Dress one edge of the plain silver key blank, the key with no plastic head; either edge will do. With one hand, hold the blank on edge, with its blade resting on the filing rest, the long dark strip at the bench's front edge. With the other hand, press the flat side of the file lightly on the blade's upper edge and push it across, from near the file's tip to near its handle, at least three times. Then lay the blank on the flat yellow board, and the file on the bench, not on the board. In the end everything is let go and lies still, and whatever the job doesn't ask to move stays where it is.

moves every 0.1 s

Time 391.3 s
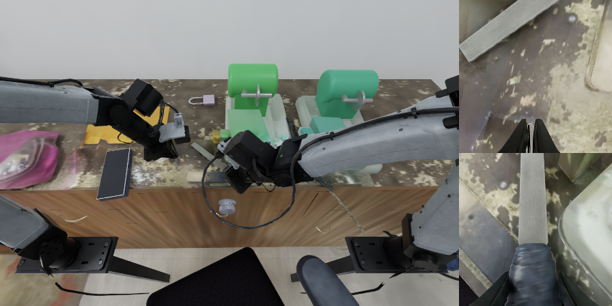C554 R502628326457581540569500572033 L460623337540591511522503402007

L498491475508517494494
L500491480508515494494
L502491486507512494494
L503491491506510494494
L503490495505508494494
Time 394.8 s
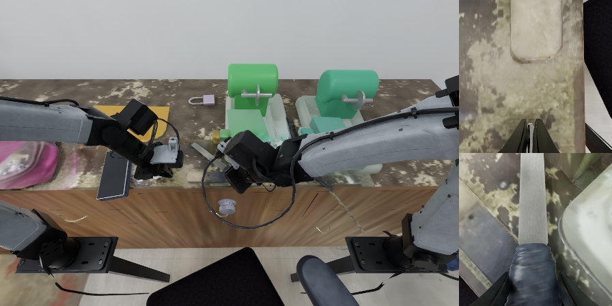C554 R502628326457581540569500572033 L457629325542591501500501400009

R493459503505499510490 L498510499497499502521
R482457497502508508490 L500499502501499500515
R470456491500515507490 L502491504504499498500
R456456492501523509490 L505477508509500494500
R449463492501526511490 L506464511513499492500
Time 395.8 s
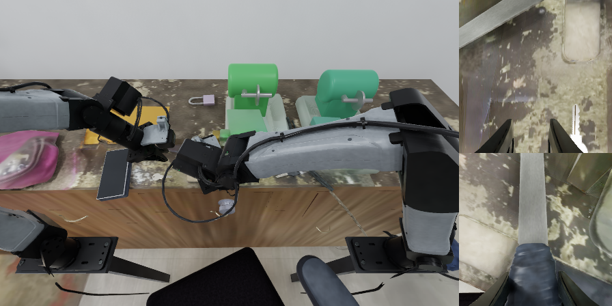C554 R490623323481584550590495543033 L455617335549586513505512401026

R465478496505523513490 L482502536500503500500
R467482497505522513490 L481504535501503500500
R471485496505520512490 L482505532501503500500
R475482496505515512490 L488505522500504500500
R480479496504510512490 L490507518500504500500
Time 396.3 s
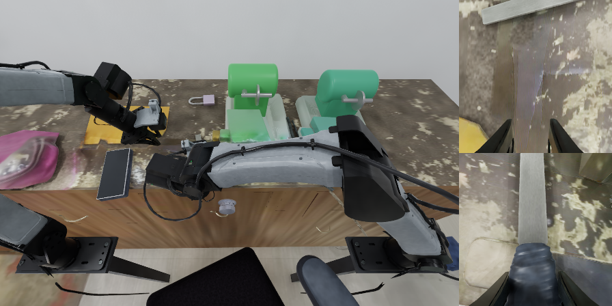C554 R482627323493583556598495520033 L447616349548587514506513401026

R484477496504506511490 L492509516499504499500
R486477496503504509490 L491511516499503499500
R486477496503503509490 L492510513499503499500
R485477496503502509490 L494509510499503499500
R486477495503501508490 L495508509499503499500
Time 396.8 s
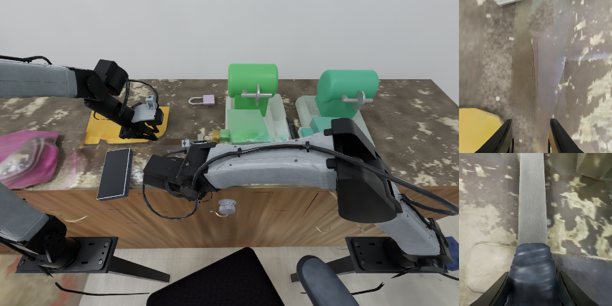C554 R481627323495582557599497514033 L443618355549586514503514401026

R486477495503501508490 L496508508
R486478495503501508490 L496509507
R486478495503501508490 L496509507
R488480495503500507490 L495509506
R492484496502500505490 L497508504
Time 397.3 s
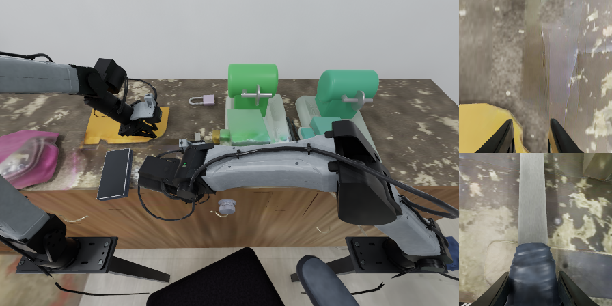C554 R479625322492581558599500513033 L442618358549586513502514401026

R496487499501500503490 L499508502
R497488501 L500507500
R498490502 L500507500
R499491501 L500507500
R500492501 L500507500
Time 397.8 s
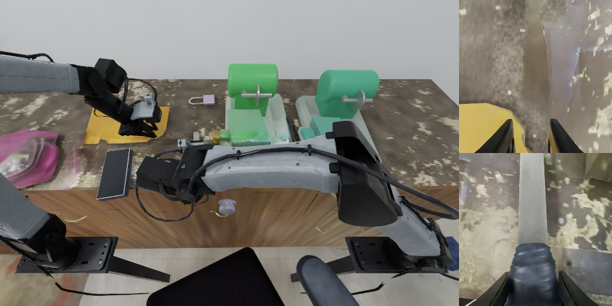C554 R478624322491581558599501513033 L442619359549586513502514401026

R500492501 L499506500
R500493501 L500503500
R500495501
hold
hold
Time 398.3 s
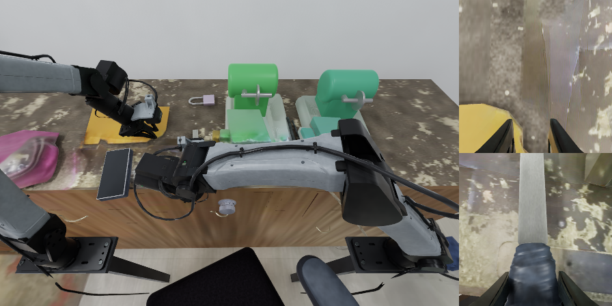C554 R478622322490580559599503513033 L441620359550586512502512401026

R501502500
R501502500
R501502500
R501502500
R501502500
hold
R501502500
R501502500
R502509500500500498490
R503515500499500497490
R504519500499500496490
R504522499499500495490
R504522499499500495529
R504522499499500495529
R504522499499500495519
R504522499499500495500
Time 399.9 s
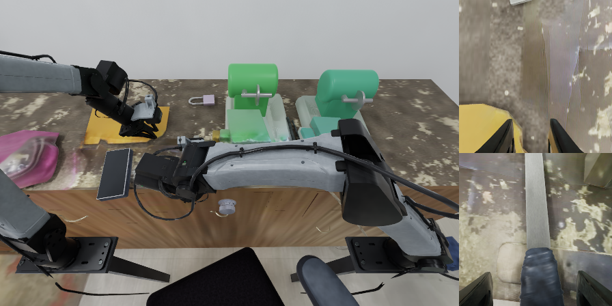C554 R478622322490580559599503513061 L441620359550586511502512401026

R504522499499500495500
R503518499499500496500
R500503499499500500500
R498488500500500503500
R497474500501500506500
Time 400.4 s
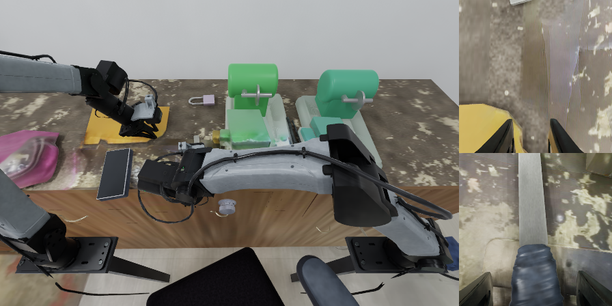C554 R479627322493581559599499513061 L441620359550586511502512401026

R495461500501500509500
R494449500502500511500
R494438501502500514500
R488444502501491511500
R483456502499483507500
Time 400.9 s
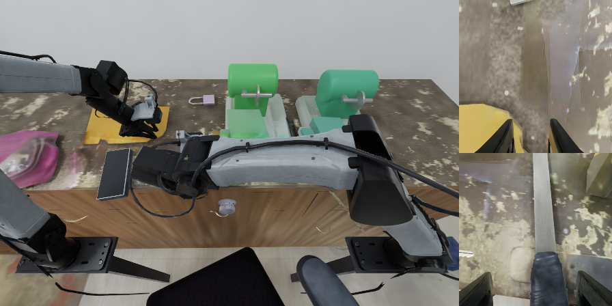C554 R476615322484578560598508516061 L441620359550586511502512401026

R481471500498475502495
R482481501497471498495
R484483500497469497494
R484482499498468497500
R484482496499467498500
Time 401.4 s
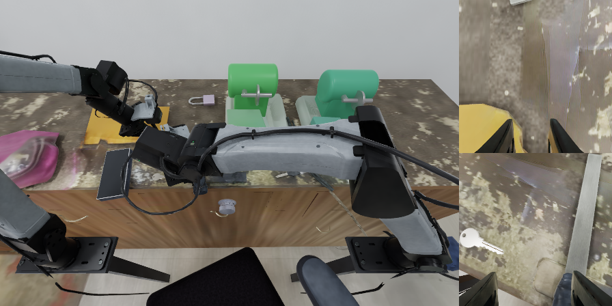C554 R469614324471580552591507541053 L441620359550586511502512401026

R485483495500466499500
R486484494500466499494
R488483494501466499494
R487483493501466501495
R488485492502466501500
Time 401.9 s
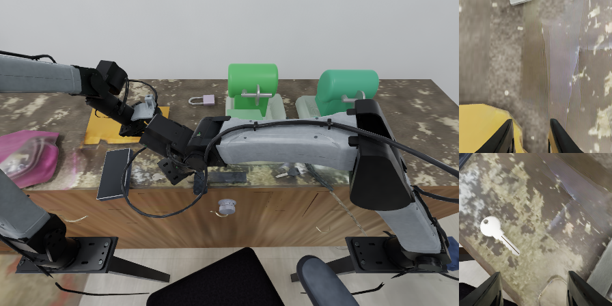C554 R463616325456582537568503573046 L441620359550586511502512401026

R489486490502465502500
R490487490502465502500
R492489488502465502494
R491490487503465504494
R493494484503465504494
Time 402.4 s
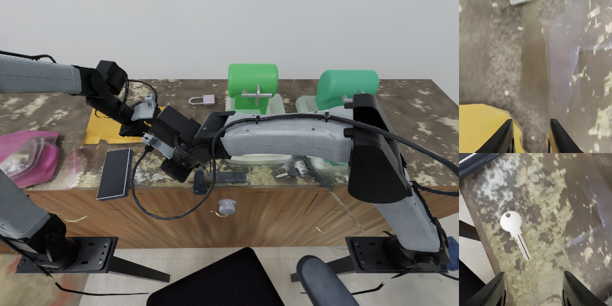C554 R460618324446581522537499593040 L441620359550586511502512401026

R494496482502465504500
R497497486501471504500
R499498491501476504500
R502501494500482502500
R501501495499485502500
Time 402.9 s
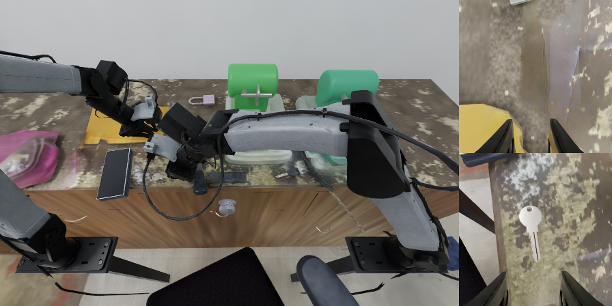C554 R460619323441580510512497599038 L441620359550586511502512401026

R501503495499486502500
R501506495498487502500
R501509495498487502500
R501509495498489501500
R502508493498492501500
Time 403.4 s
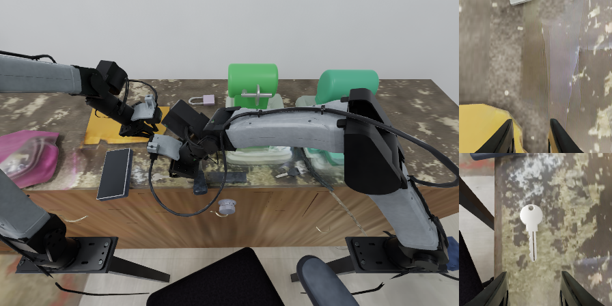C554 R461620324440580505502495600038 L441620359550586511502512401026

R501506492497494501500
R501504492497495501500
R500502493497495501500
R500502493497495501500
R500502495498496501500
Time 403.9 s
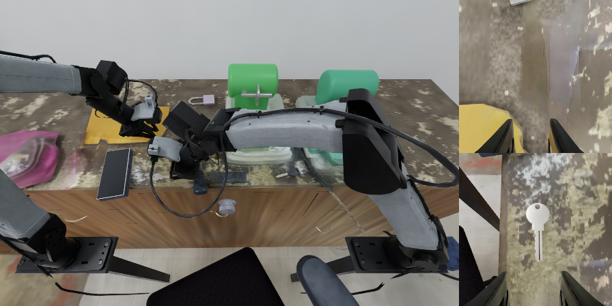C554 R461621323439580502499497600038 L441620359550586511502512401026

R501502497498497500500
hold
hold
hold
hold
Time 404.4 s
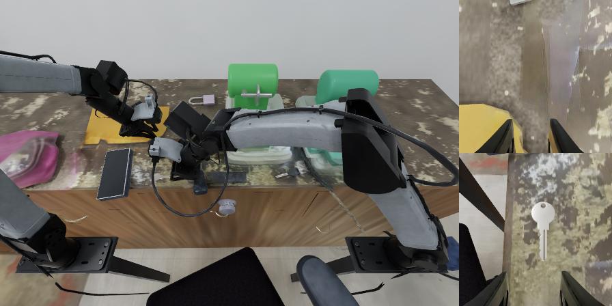C554 R461622322439579499497498600038 L441620359550586511502512401026

hold
hold
R498498500
R491506504500501499492
R485512506500502498492
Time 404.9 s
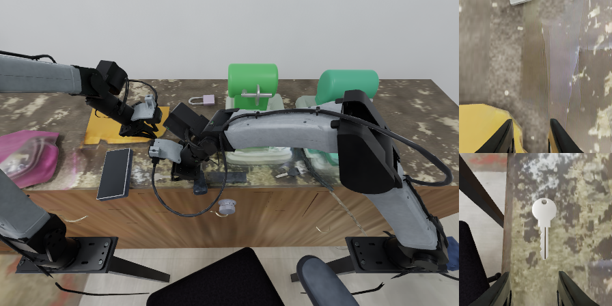C554 R460624323441581498496499600032 L441620359550586511502512401026

R482515507500502499500
R484511507500503499500
R486502506500503500500
R490498505501503501500
R495501503501503500500
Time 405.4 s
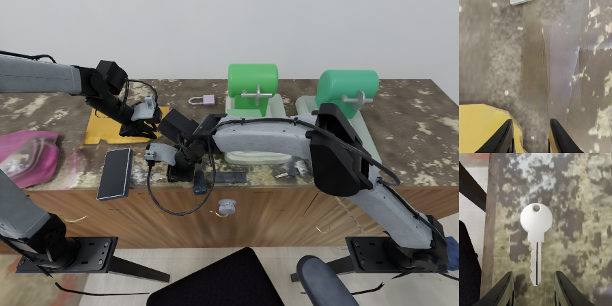C554 R456630324443582497497501600030 L441620359550586511502512401026

R498504502500503499500
R499506502500503499500
R500509501500503498500
R501512500500503497500
R501513500500503497500
R501513501500503497500
R502513501500503497500
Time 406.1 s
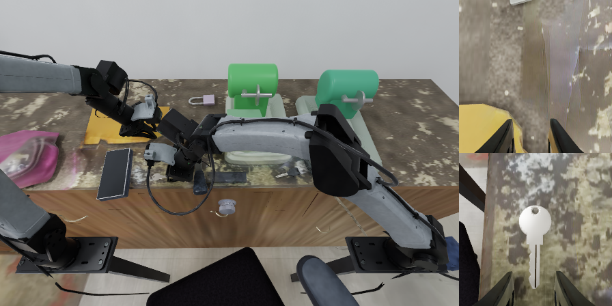C554 R456630325443582498497501600030 L441620359550586511502512401026

R502513501500503497500
R502513501500503497500
R502513501500503497500
R502512501499503497500
R503512501499502497500
R504512500500502497500
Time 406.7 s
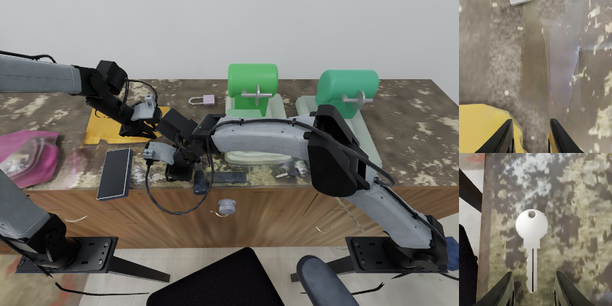C554 R455630325443582498498501600030 L441620359550586511502512401026

R505512499500501497500
R505512499500501497500
R505512499500501497500
R505512499500501497500
R505512499499500497500
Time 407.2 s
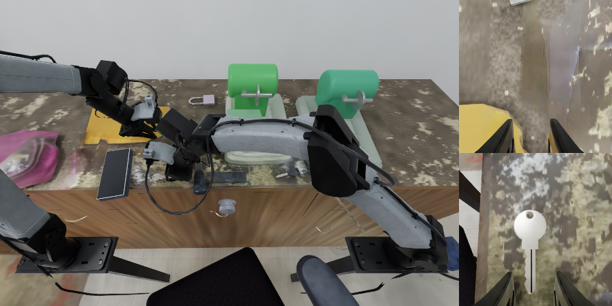C554 R455630325442582499499501600030 L441620359550586511502512401026

R505512498499500497500
R505511498499500497470
R505511498499500497470
R505510498500500497491
R505510498500500497494
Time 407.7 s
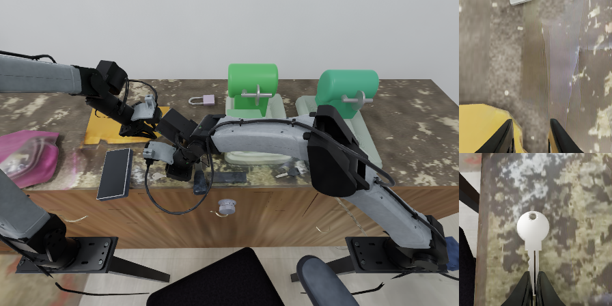C554 R455630325442581499499501600006 L441620359550586511502512401026

R505510499500500497494
R505511498500500497494
R503501499501500499494
R501493500501499500494
R501479500502499502494 L500498495492497499509
R497463501504499506494 L501496490485495497509
R497462501504499506494 L502496494488495497505
R497448501504499508494 L504495495487493495510
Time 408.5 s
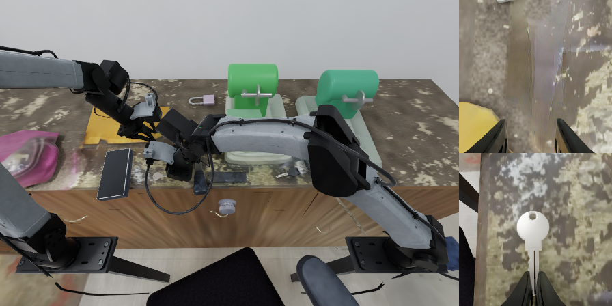C554 R455630325442582499500501600006 L441620356549587503504501400035

R495434502505499511494 L504493492483491494510
R494432502505499511494 L504494494487492494505
R495431505513497513494 L504493494486491494509
R496428508520494516494 L505491491482491494509
R495429507519493515494 L504493495486492495514
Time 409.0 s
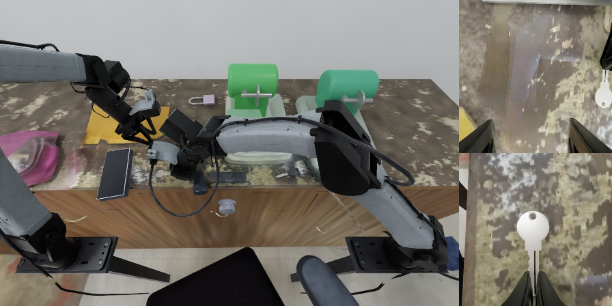C554 R458629328442581507501492600006 L442617351552584488513478403055

R492429503514493513494 L504496500493494495510
R492427503517492515494 L504494496489493495505
R491429501515493515494 L503495496490495496500
R491429499512493514494 L503497499494496496500
R487430498509494513494 L503498501498497497500
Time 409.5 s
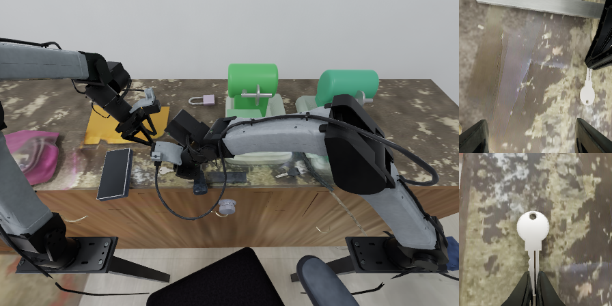C554 R460628329441580513498482598006 L443616350555582482517469407061

R490428499515492515494 L503495496491494496500
R489428499515492515494 L503495496491495496509
R489429497512493514494 L503497499494496497509
R487430496509494513494 L502498501497497497505
R491429497515492515494 L503495496491495496500
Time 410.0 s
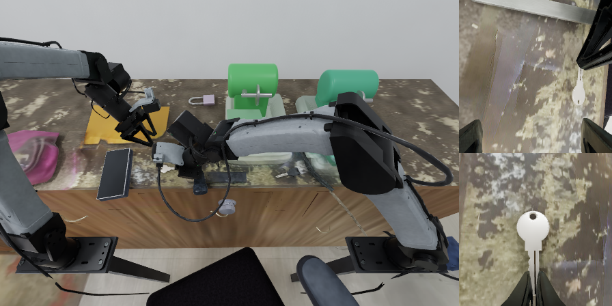C554 R461627330439578518495475597006 L443615349556580479519463409070

R491429497514492515494 L503495496491495496500
R495427498520491515494 L504493495487493496500
R492428498517492514494 L504494497490494496509
R497429498520491513494 L505493497487492496509
R497430498522490514494 L505492495485492495505
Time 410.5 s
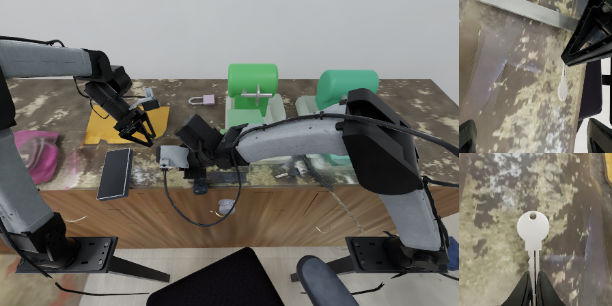C554 R463625331434571527492458591006 L444613346559574469524447418079

R498431498521491514494 L505492496485492495500
R498434497519491513494 L505493498488492496500
R497435496518492512494 L505493499490493496500
R497437496518492512494 L505493499490493496500
R496436496518492513494 L504494499489493496500
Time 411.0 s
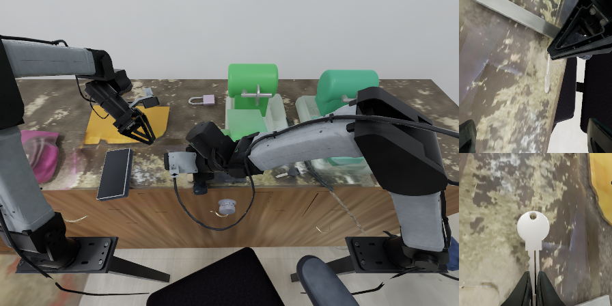C554 R467624332431563534489443582006 L445611344563568462528435429079

R496437496517492513494 L504494499489494496500
R494437496513493512494 L503496500493495497500
R491437496510494511494 L503497502497496497500
R488435496508495512494 L502498502498497498500
R487435496507495512494 L501498502498497498500
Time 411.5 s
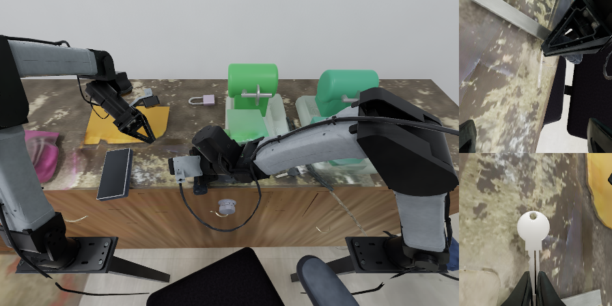C554 R469624332430561537486438577006 L446610343565564460529430435079

R487435496507495512494 L501498502499498498500
R487435496507495513494 L501498502499498498500
R488440496506496512494 L501499501
R490452497504497510494
R494469498502498506494
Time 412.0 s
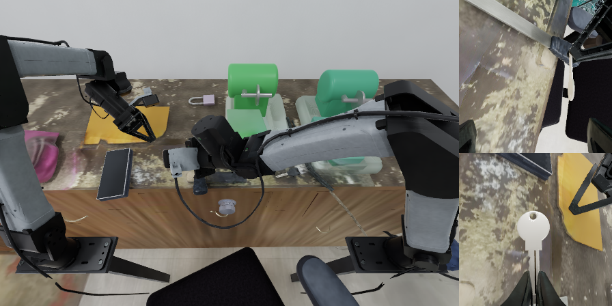C554 R467611331425553538489432573006 L446609343567563461529429436079

R495482499501498504494
R496490500
R496491501
R497491501
R498493501
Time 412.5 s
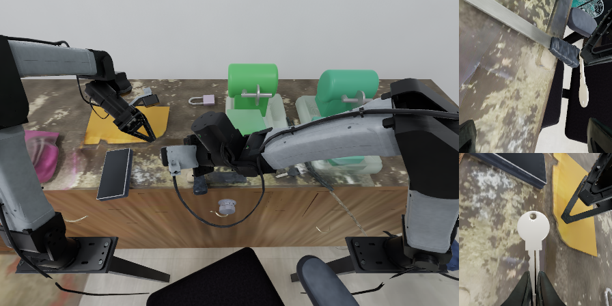C554 R466609331423552537490432573006 L446609344567563461529429436079

R499496501
R499498502
hold
hold
R501502501
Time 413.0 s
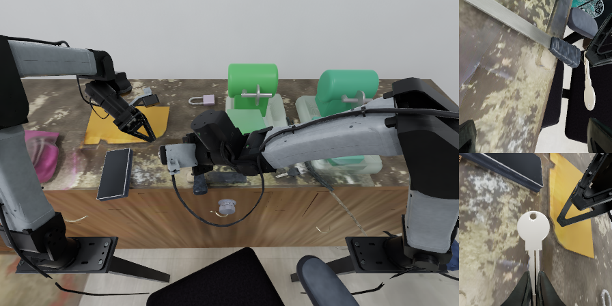C554 R466607331422551537490432572006 L446609344567563461529429436079

R501502501
R501502501
R501502501
R501502501
R501502501
R501502501
R501502501 L509488484
R501502500 L518475467500499501500
L523477464501499501496
R501502500 L525480472
R501502500 L520491480
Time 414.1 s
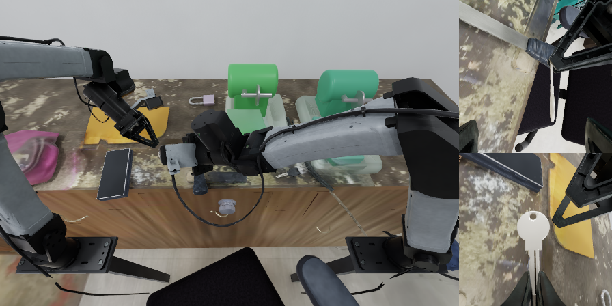C554 R466607331422551537490432572006 L452605335566564461530430435076

R501502500 L512498485
R501502500 L510498487498499499486
R501502500 L510497489501499499486
R501502500 L511496489501500498493
R501502500 L510495488
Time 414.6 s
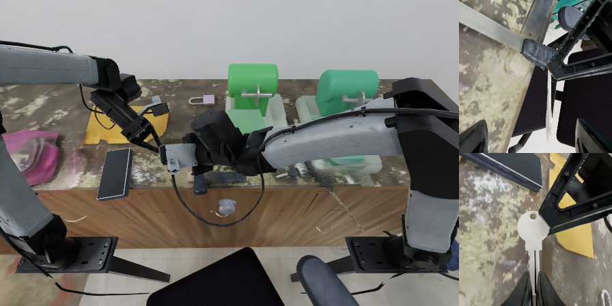C554 R466607331422550537490432572007 L455608332566564461532428438062

R501502500 L510496490
R501502500 L509496490
R501502500 L508495490502500499473
R501502500 L507494490502500499473
R501502499 L505492492502500499487
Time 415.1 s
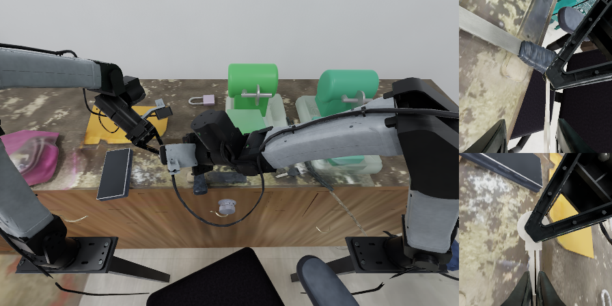C554 R465607331422550537490431572007 L457609331566563461532428438036

R501502499 L504492493
R501502500 L503492494502501498500
R501502500 L503492494503501498500
R501502500 L503492494503501498500
R501502500 L503494495503501498500
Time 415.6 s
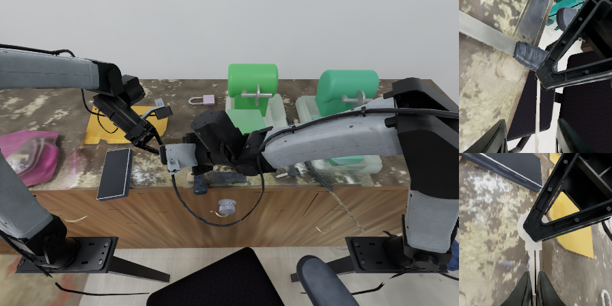C554 R465607331422550537490431572007 L458608330567564462531429437036

L502497497
R501502500
R500502499
hold
hold
L500500500500500500464
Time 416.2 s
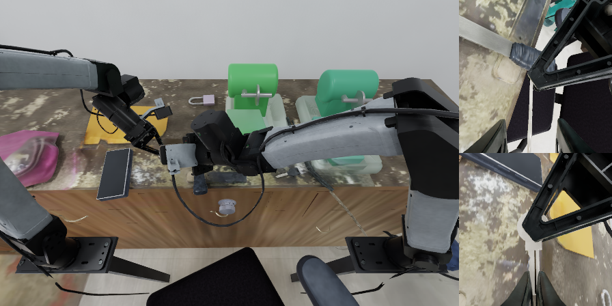C554 R466607331422550537490432572007 L458607329567563462531429437036

L500500500500500500464
L500500500500500500488
hold
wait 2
R501501500500501500518
R501501500500501500518
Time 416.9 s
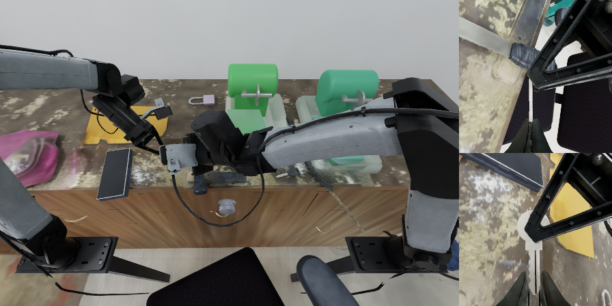C554 R466608331422551537490432572017 L458607329567563462530429437001

R500501500500500500513
hold
hold
hold
R508490492500500500512
R516481484500500500512
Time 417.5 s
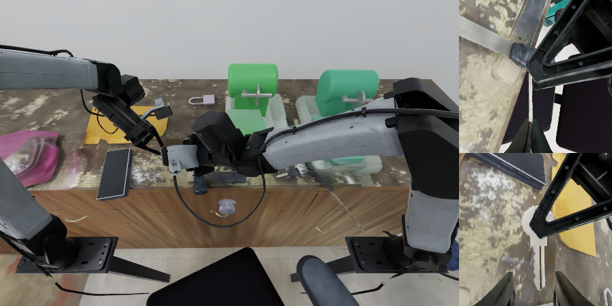C554 R467608330423552537489432573032 L458607329567563462531429437001

R519473480500500501506
R513477479493499502513 L496503499508503500499
R509493481486498501513 L491506498516505500499
R508509481479498500519 L487508496522507501499
R508515480476497499513 L485510496524508502499
